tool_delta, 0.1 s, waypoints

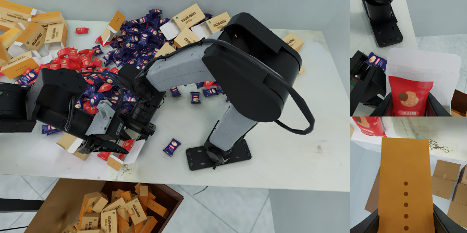R -139 510 152, -50 49 -72, 87 33 -37, 40. L -121 448 138, 76 61 -23, -21 -11 -97, 30. Camera 599, 0 90 43, 100 0 0

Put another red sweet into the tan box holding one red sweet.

R501500500500502500498 L494498499502503501493
